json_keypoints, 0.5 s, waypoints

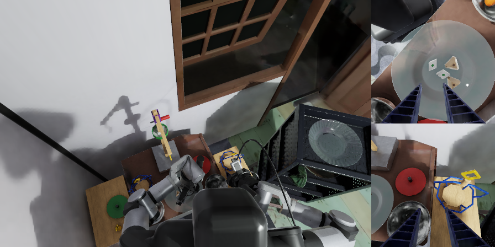R 350 -171 194, 64 30 -71, 42 -91 0, 41. L 272 63 88, -23 11 -97, 45 89 0, 36. Camera 48 59 1342, 46 -1 -89, -4 -100 -1
{"right": {"points": [273.1, -206.3, 278.5, 337.3, -142.9, 193.6, 363.2, -198.5, 193.8]}, "left": {"points": [299.6, 49.1, 204.5, 285.0, 87.8, 88.4, 259.7, 37.8, 88.4]}}

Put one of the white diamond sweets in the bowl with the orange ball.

{"right": {"points": [273.2, -206.3, 278.6, 337.3, -142.8, 193.7, 363.3, -198.7, 193.9]}, "left": {"points": [282.8, 59.2, 138.5, 267.7, 98.3, 22.6, 242.0, 48.4, 22.8]}}
